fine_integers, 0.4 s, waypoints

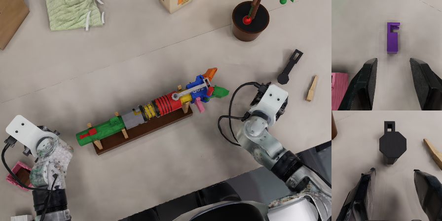R 287 -315 31, 56 -75 -35, -80 -60 2, 43. L 374 304 47, 55 40 -73, 59 -81 1, 36. Camera 66 65 940, 28 -10 -96, -33 -94 0
28703,-31508,3132,19946,-9770,13669,4254,37400,30392,4692,-25991,-8515,-10215,3556

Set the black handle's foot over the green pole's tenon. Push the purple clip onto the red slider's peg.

31679,-34980,2000,20033,-9998,13844,4172,39581,32386,1465,-25741,-8450,-10357,3516
